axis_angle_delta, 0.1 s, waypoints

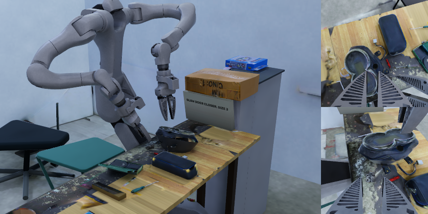R 228 -121 78, 33 41 -85, 82 -57 5, 56. L 337 -68 179, 16 -10 -98, -59 -81 -1, 28. Camera 882 -1666 849, -33 88 -34, 94 35 0

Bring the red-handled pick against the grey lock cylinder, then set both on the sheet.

right position: 0.3 0.2 -0.7; rotation: -0.72 0.46 0.52 0.8; gripper: 5.7
left position: -0.2 -1.5 -0.5; rotation: 0.40 0.30 0.86 2.4; gripper: 2.7
